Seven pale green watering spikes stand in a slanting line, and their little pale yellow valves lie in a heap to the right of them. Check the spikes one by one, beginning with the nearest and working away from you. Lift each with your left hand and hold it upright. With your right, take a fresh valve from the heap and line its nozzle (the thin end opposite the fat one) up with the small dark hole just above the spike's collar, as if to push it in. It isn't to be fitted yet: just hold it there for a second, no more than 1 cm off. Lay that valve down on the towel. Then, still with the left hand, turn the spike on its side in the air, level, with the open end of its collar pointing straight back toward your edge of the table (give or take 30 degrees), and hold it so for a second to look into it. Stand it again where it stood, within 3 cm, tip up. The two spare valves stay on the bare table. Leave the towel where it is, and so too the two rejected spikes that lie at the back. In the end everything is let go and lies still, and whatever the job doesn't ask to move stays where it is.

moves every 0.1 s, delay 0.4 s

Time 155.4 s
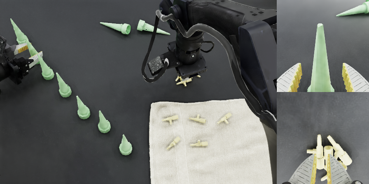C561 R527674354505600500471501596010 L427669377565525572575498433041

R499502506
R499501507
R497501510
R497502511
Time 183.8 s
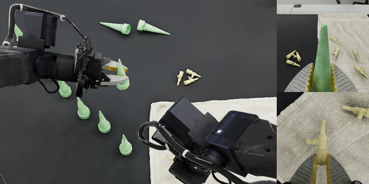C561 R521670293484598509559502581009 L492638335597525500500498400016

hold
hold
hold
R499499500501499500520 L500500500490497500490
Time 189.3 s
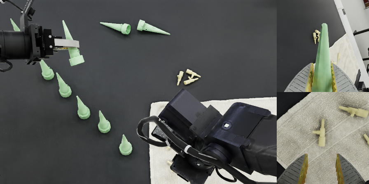C561 R521661293485598511557500582027 L462634354587540529549422461016

L455508533523496512490
L455508533523496512490
L455510533522496511490
L457517530521495511490
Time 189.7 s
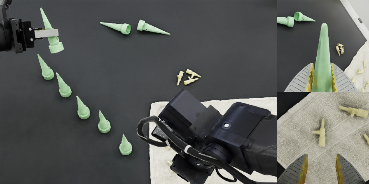C561 R521661293485598511557500582027 L450632362581540543558440445016

L459524528521495511490
R501500504500505500500 L467536520518495510490
R502500508499509499500 L475550511514495508490
R503501516499516498500 L484558504509495506490
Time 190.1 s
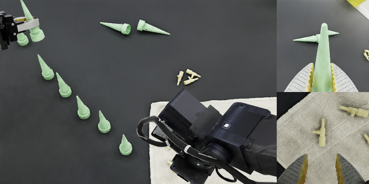C561 R521661293485598510557500582027 L438632371575535556567464435016

R504501521499523498500 L487560501507495505490
R505502524500527497500 L489560500502495503490
R506502526501529497500 L489562499498496502490
R508502528501530497500 L489562499496496501490
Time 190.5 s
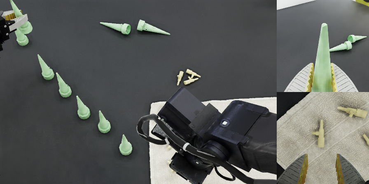C561 R521661294486598510560501580027 L430637378569526568571492430016

R509502528502531496500 L489560499496496501490
R509501529502531496500 L489553499496496500490
R509501528503531496500 L489546499496496500490
R510502529503531496500 L489535499496496500490
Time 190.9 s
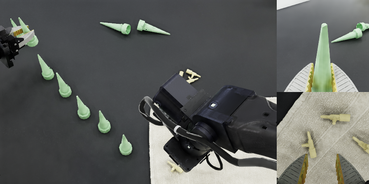C561 R520662300489599510576502564027 L429651378567522571572501431016

R510502528503531495500 L490527499495496500490
R511502528503532495500 L489520500496496501490
R511502528504532495500 L489518500497496501490
R511502528504532495500 L489518500497497501490
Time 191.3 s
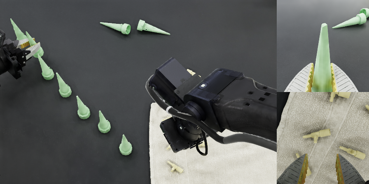C561 R521662308494599512591500541027 L429663378567522571572501431016

R511502528505531495500 L490518500497497500490
R512503528505531495500 L490517500497497500490
R512503527505532495500 L491514500497497501490
R512503527505532495500 L494506501499498501526
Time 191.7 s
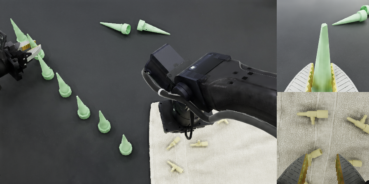C561 R521663317500599513599498513027 L429664378567523571573500431016

R512502527506532495500 L496502502500499501526
R512502527506531495500 L497500500500500500520
R513503527507531494500 L497499499
R513503527507531494500 L491495492
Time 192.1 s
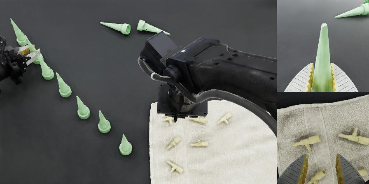C561 R522664325507599513599496485027 L427668377565525572574498433019

R513503527507532494500 L486492486
R513503527508532494500 L477486486502500500500
R513503528508531494500 L473478489503501500500
R513503526508530494500 L475473504505502501500
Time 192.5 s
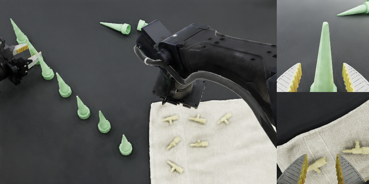C561 R522665333513598514590494458027 L426669377564526572575498434041

R513503524508528494500 L480470518507502502500
R513503519508523494500 L487470523509503502500
R512503516507520494500 L491479519506502501500
R512502513506517494500 L493488514503502499500
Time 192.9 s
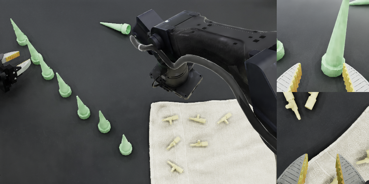C561 R523666341519597513575494434027 L417672373562529573578493437041

R511502512505515495500 L494494511
R512502510505513495500 L496497508
R511502509504511495500 L497496507
R511502508504509495500 L497495506501501498500
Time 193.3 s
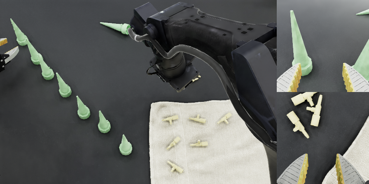C561 R524667346523596513559497420027 L411665380560527575578500437041

R510502508503509495500 L497495506
R511502507503508495500 L498497505
R510502508503508495500 L497496507
R511502506503506495500 L499496504
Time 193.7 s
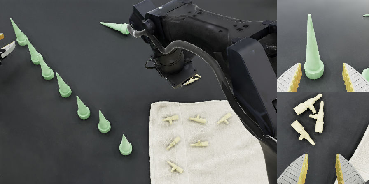C561 R524667348525596513551499414027 L408664383560526575578500438041

R510502504503505495500 L501497501
R510502503502504495500 L502497499499501498500
R510502503502503495500 L502497499499501498500
R509502503502503495500 L502497499499502498500
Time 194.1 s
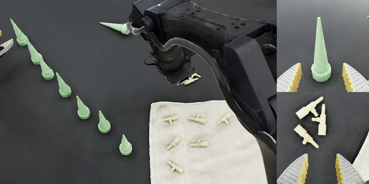C561 R524667350526596513546499411027 L407664385560526576579501438041

R508502502501502496500 L502497500
R506501501501501497500 L502496500
R503500501 L501496500
R501500500 L501498499
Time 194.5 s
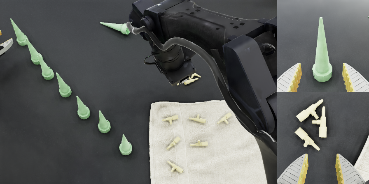C561 R525667351528595513544500410027 L406664385560526576579500438041

hold
hold
hold
hold
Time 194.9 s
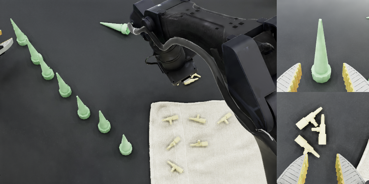C561 R527667351531594514543500410027 L407664385561526575578499437041

R503505500499501500492
R506510500500501500492
R510519501500501500495 L501501502
R513527500499502500500 L503502503
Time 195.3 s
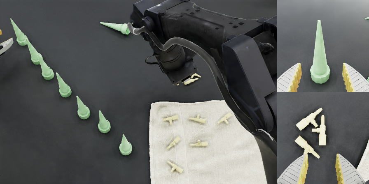C561 R527667351531594514543500410027 L407664385561525575577499437041

R512529496497501499500 L508506509
R509527494497500499500 L513511514
R505519494 L514513515
R503511495 L518513514
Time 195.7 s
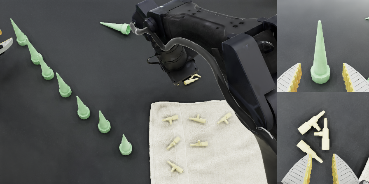C561 R527669353530594515541502409019 L407663385561525575577499437041

R503507496 L517510514
R502506496 L514509513
R502506497 L512508512
R502505497 L512509510
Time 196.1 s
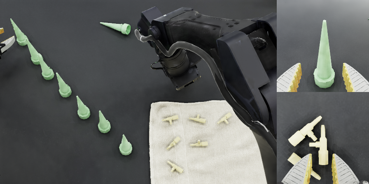C561 R530676353531594514539501408019 L408665388562524575577500436041

R501505498 L511508510
R501504498 L512508510
R501503498 L511507509
R501502498 L509506507
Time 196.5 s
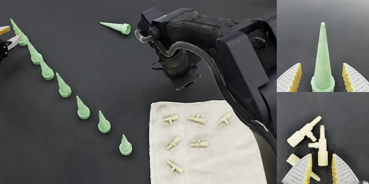C561 R530677353531594514539501408019 L411667391562525575577499436041

R501502498 L508505506
R501502498 L507505505
L507505504
L507505504
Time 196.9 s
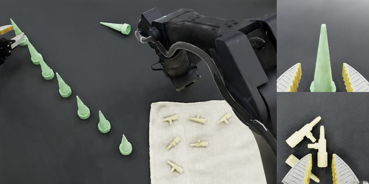C561 R530677353531594514540500408019 L412668393562525575577499436041

L507505504
L506504503
L503503502
hold
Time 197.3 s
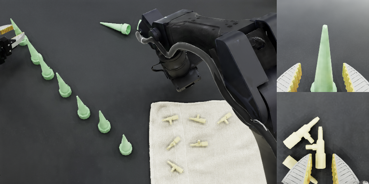C561 R531678352532594513540499409019 L412668394562525575577499437041

hold
hold
hold
hold
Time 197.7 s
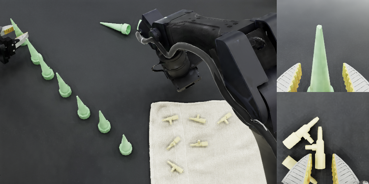C561 R531678352532594513541499409019 L414669394561526575578499437041

R499500500500500500481 L500499499500500500460
R499500500500500500481 L500500499500500500460
R499500500500500500492 L500500499500500500483
R499500500500500500492 L500500499500500500484
R499500500500500500492 L500500499500500499484
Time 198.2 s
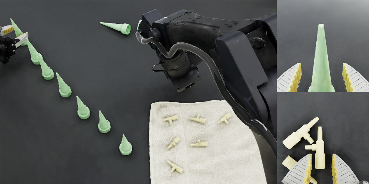C561 R531678352532594513541499409014 L414669395561526575578499437029

L500500499500500499484
L500492499
L501485498
R499496501 L501470498
R499493502 L500454499501501500490
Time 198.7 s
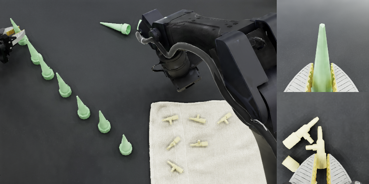C561 R531678352532594513541499409009 L414669395561525575578499437017

R498490503 L500440500503502501490
R497477504501498501492 L503425499505505502490
R496464506501495503492 L505415497506509502490
R495466508503496504492 L504428499509508503490
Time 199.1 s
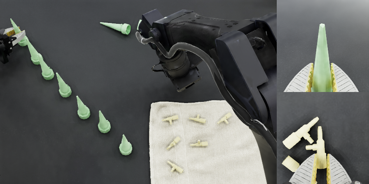C561 R531678352532594513541499409009 L414668394561527575578495438017

R491465508505491506492 L512435493513511504490
R488464504505486508492 L521449484510512503490
R489466502505486508492 L522457483508512502490
R489472496504482509492 L529460479509514502490
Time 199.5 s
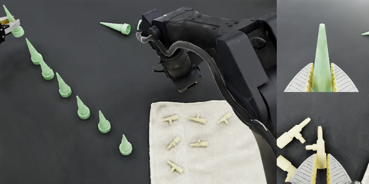C561 R532676350533594509542494409009 L415654394564530571576489436017

R488478493503478509492 L534467473509516502490
R487479489502474509492 L538473469509517502490
R485477489503472509492 L541478466508518501490
R484477489504471509492 L540481465508518501490
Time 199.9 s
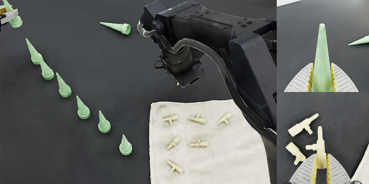C561 R530670351527595514552498414009 L419644391569529566571491430017

R483478489505470508492 L539481465509518501490
R483478488506470507492 L539481465511518501490
R483479488506470507492 L539480466511518500490
R483478488507470507492 L538481466511518499490
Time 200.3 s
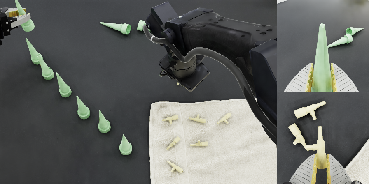C561 R528668348517597519567503426009 L429641384577529557561491421017

R483479488508470506492 L537481466511518499490
R483479487509470506492 L537481466512518499490
R482479487509469505492 L537480467513517499490
R481479486510469505492 L536478469514517498490
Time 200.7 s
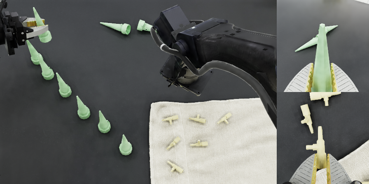C561 R525665345504596526583511446009 L442642375586529543547490413017

R481479487511469504492 L536478469513517498490
R481479486511470504492 L535480470513516497490
R480479486512470504492 L535479473514516497490
R480479485513470503492 L535480472512516497490
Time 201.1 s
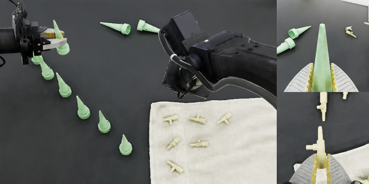C561 R523662341490594533595519474009 L456643364592529525529489405017

R480479485514470503492 L535480473512516496490
R480478485515470503492 L534481475512515496490
R480479485515470502492 L534483475511515495490
R480479484515471502492 L534486474509514495490
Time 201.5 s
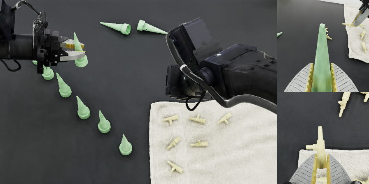C561 R520659338478590538597523502009 L468643354595528509513489401017

R480480484515472502492 L532487476509514495490
R483483487512478502492 L522488483506509495490
R484484488511480501492 L519489487506508495490
R485484489511482502492 L517491488505507496490
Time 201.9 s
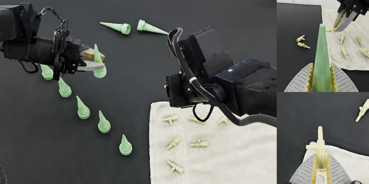C561 R517655334467584542593522529009 L480641345596528493495492400017

R486484489511484502492 L518492488504507496490
R487484490510485502492 L516493489503506496490
R488486492507488502492 L511493493502504496490
R487485491509487502492 L509494494501503496490
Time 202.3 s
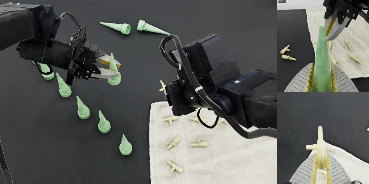C561 R514653332459580543586518548009 L488640339595528483484496401017

R486484490510486503492 L508494495501503496490
R486483488511484502492 L509494494501503496490
R487484489510485502492 L508494496501503496490
R486484489511485502492 L505493498501502496490
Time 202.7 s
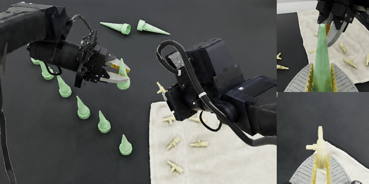C561 R513652330454577544580514558009 L493640335593528478477498403017

R486484489511485502492 L503493500502501496490
R487485489510487502492 L502493500502500496490
R489487491507490502492 L502493500501500496490
R491489493505492503492 L502493500501500497490
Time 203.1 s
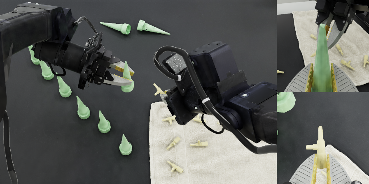C561 R512651329450574545575510566009 L494640334593528475475497403017

R491489494504494503492 L502493500501500497490
R492489494503495503492 L502494500
R493489495503496503492 L501496500
R494491496502496503492 L501497500
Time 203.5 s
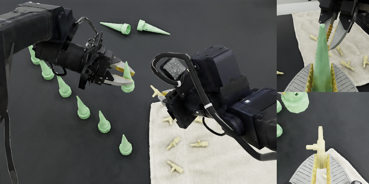C561 R510649327446571546568504573009 L495640334593527474474498404017

R496495497501497502492 L500498500
R497498498
R499499499
hold
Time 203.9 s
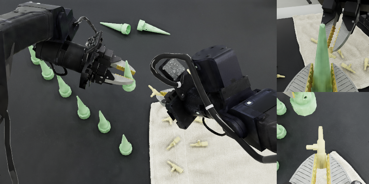C561 R509647326444569546566504575009 L495639334593525474474499403017

hold
hold
hold
R500500501500498498492
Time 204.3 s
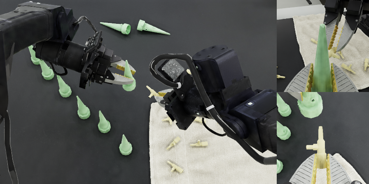C561 R508646326442568545564504577009 L495639334593525474474499403017

R500499502499496496492
R500497504499490492492
R499492510499485489492
R497489515501481488492
R499489518502480487492
R500490517502478486492
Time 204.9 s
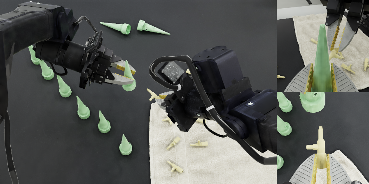C561 R509648324443571541562504579009 L495639334593525474474499403017

R500490518502478486492
R500490519502478487492
R500491520502479487492
R498493519503484491492
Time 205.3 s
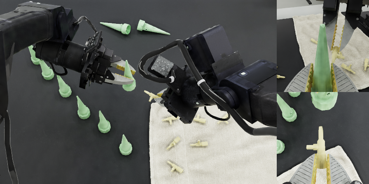C561 R508646325447580528546500589009 L495639334593525474474499403017

R496496518504490494492
R496498515502495496492
R496499513501497496492
R496500513500498496492
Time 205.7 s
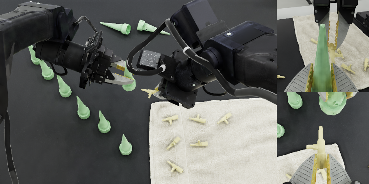C561 R507644327454587515524496597009 L495639334593525474474499403017

R496501511500499496492
R497501509500499496492
R499502507500500496492
R500501507500500497492
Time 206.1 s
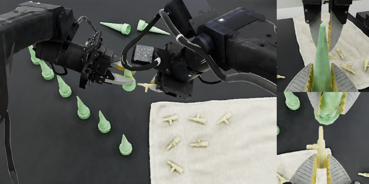C561 R505643330455588514517493598009 L495639334593525474474499403017

R501502506
R501502506
R501502506
R501501505
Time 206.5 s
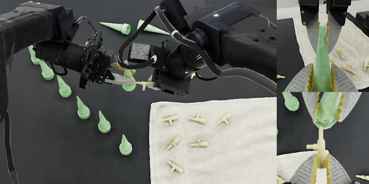C561 R504642331456589513516493599009 L495639334593525474474499403017

R501501503
R501500502
hold
hold
